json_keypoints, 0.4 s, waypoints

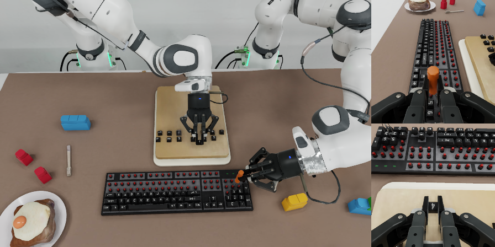R 548 53 64, 74 0 -68, 1 -100 1, 16. L 712 162 129, 0 -86 -51, -100 0 0, 14. Camera 1059 -31 876, -58 4 -81, 4 100 2
{"right": {"points": [459.5, 52.4, 145.1, 547.4, 70.9, 63.6, 547.9, 34.9, 63.9]}, "left": {"points": [712.8, 265.4, 190.7, 695.7, 162.5, 129.0, 729.2, 162.5, 128.9]}}

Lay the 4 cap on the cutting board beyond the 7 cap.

{"right": {"points": [459.1, 35.1, 132.1, 547.4, 48.1, 50.8, 547.2, 21.8, 50.7]}, "left": {"points": [718.9, 262.9, 183.8, 708.8, 159.9, 122.3, 728.8, 159.9, 122.2]}}
